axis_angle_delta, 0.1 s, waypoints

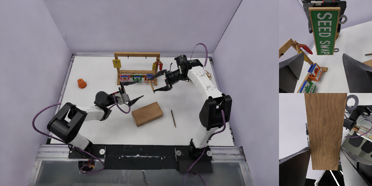R 312 -68 261, -6 83 -55, -80 -37 -47, 55. L 291 13 245, 27 -93 24, -80 -36 -48, 79. Camera -149 10 974, 50 0 -87, 1 -100 1

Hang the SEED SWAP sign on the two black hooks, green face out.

right position: -0.7 0.7 1.5; rotation: 0.91 -0.01 0.41 2.1; gripper: 4.3
left position: 0.0 0.0 0.0; rotation: -0.18 0.60 0.78 0.3; gripper: 8.0
